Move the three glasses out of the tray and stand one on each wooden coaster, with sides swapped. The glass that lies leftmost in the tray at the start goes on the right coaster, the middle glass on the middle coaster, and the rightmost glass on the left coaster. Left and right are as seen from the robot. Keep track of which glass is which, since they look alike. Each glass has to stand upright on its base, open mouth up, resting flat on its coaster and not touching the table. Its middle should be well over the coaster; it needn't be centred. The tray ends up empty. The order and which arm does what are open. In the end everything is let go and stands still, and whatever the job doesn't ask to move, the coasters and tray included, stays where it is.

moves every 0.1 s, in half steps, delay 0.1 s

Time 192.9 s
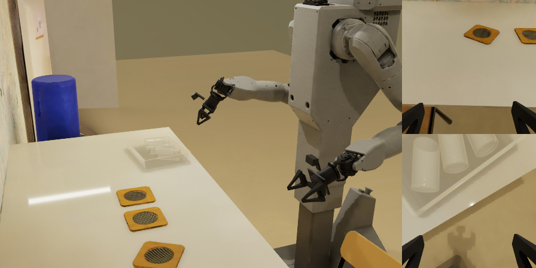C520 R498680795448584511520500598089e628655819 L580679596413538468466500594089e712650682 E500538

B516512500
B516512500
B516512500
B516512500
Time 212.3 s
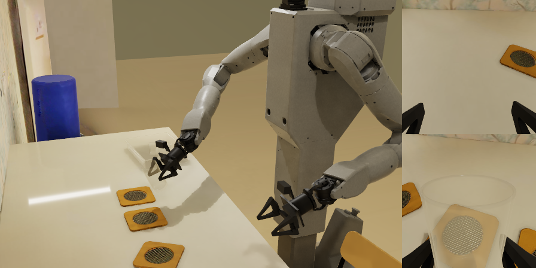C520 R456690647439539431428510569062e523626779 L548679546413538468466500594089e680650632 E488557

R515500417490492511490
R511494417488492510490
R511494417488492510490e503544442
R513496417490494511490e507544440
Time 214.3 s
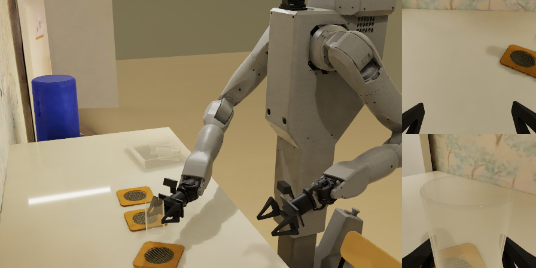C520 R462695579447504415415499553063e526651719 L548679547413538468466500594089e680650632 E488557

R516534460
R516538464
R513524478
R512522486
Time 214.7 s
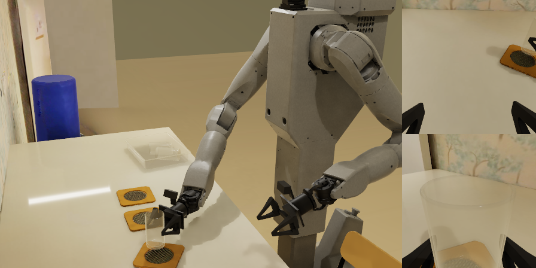C520 R463702574447504416415500553063e529652711 L548679547413538468466500594089e680650632 E488557

R510522487
R503526490
R510516489
R512510488
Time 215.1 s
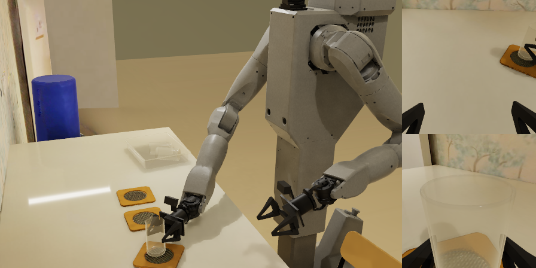C520 R463707573446504416416499554063e530653707 L548679547413538468466500594089e680650632 E488557

R512510488
R512512490
R509512491
R509512493
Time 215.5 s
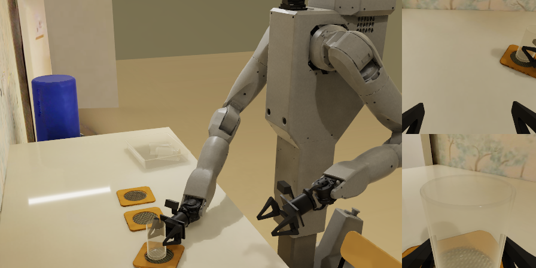C520 R463709572447502415415499553063e531653704 L548679547413538468466500594089e680650632 E488557

R509514493
R509510495
R509508497
R508508499
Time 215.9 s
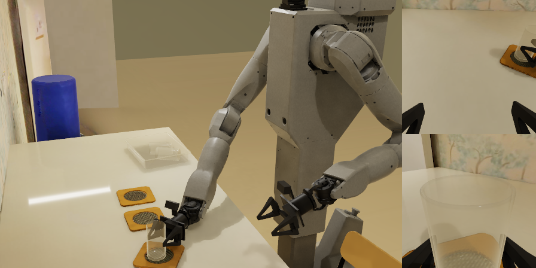C520 R463709571447501415415499553063e532653702 L548679547413538468466500594089e680650632 E488557

R506508501
R506508501
R506506501
R504506501
R502504500
hold
R502502500
R504502501
R502502500
hold
R502502502500498500528
R502502502500498500528
R500498500500500500520
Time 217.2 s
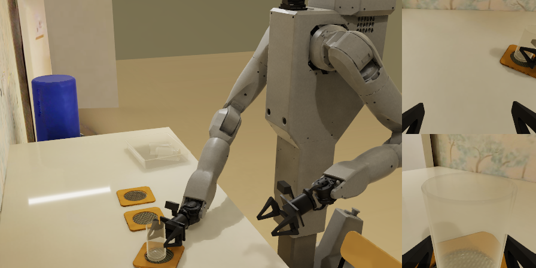C520 R464711571448502415415500552085e532653702 L548679547413538468466500594089e680650632 E488557

R496488497
R496488497
R494488497
R496492497
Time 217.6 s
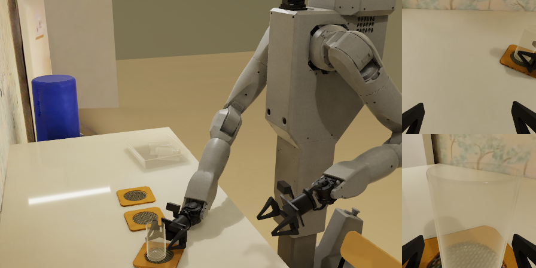C520 R464711571448503415415500552088e533653702 L548679547413538468466500594089e680650632 E488557

R498494498
hold
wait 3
R509490522
R516482541
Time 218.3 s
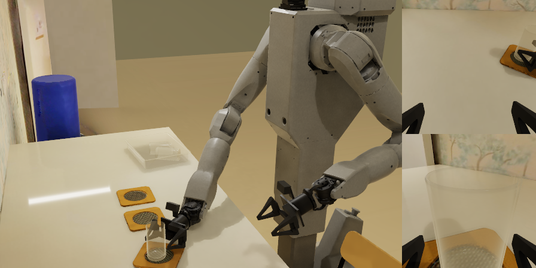C520 R465708571447502415415501553088e532653705 L548679547413538468466500594089e680650632 E488557

R515480563
R515492577
R512492583
R510484580
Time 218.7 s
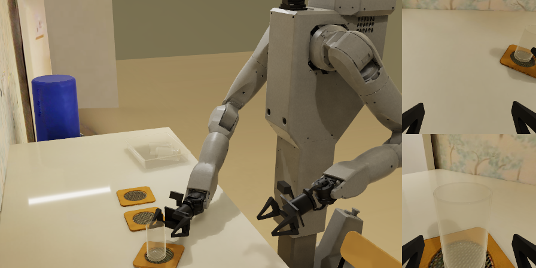C520 R468704584447501415415501553088e531653720 L548679546413538468466500594089e680650632 E488557

R507482562502500498500
R503484563505502497500e510498570
R498482568505504495500e511496574
R504482569503504494500
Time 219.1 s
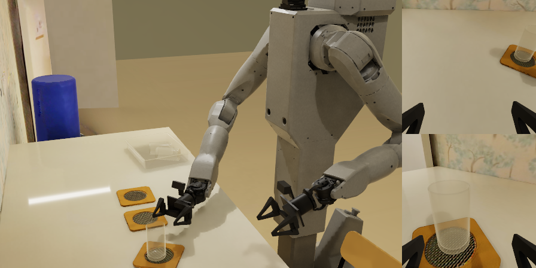C520 R469699595446503416416502554088e530652735 L548679546413538468466500594089e680650632 E488557

R498486577507506491500
R492484578508506489500
R493480574508506489500
R489482575510508487488
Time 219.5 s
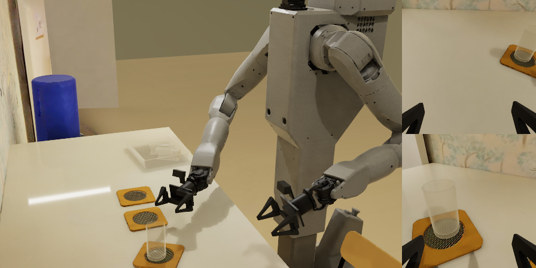C520 R469696609444512418418505557088e531649750 L548679546413538468466500594089e680650632 E488557

R491482575508508485488e515480571
R493484574508508487493e518482566
R496494576510510485500
R500498577511508483500
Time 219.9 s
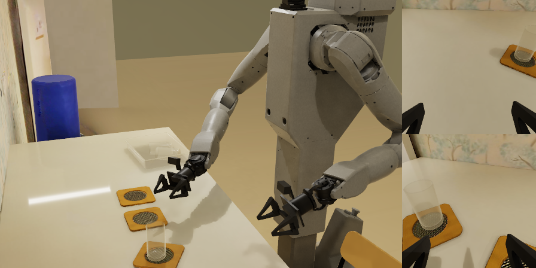C520 R466691623440522423423510563076e533645762 L548679546413538468466500594089e680650632 E488557

R495492574508508485500
R486492577510510485500
R486494579510510485500
R489494573508508487500
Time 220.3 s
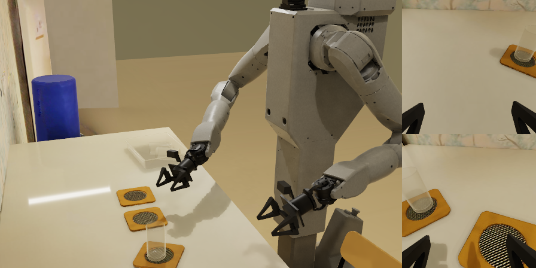C520 R465690637439534428428515568076e534639773 L548679546413538468466500594089e680650632 E488557

R489498575510508485500e519474549
R488504579511508483500e519474549
R495504574508508485500
R495510576512508486500
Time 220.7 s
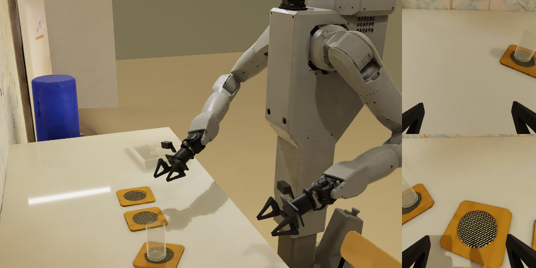C520 R462689651439544434434519573076e536633783 L548679546413538468466500594089e680650632 E488557

R490506577510508485500
R485500575510508487500
R484500577510510485500
R486500577510510485500
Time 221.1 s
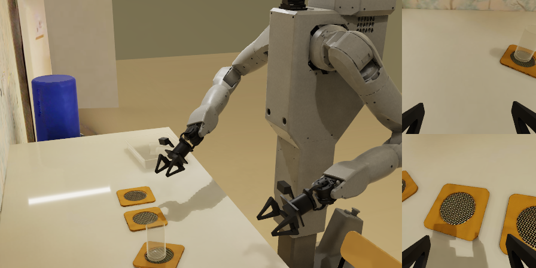C520 R461690664441554440440520577076e537627790 L548679546413538468466500594089e680650632 E488557

R489502573510508485500e513468534
R488504577510508485500e515468535
R490506577510508485500
R495508574510508485500
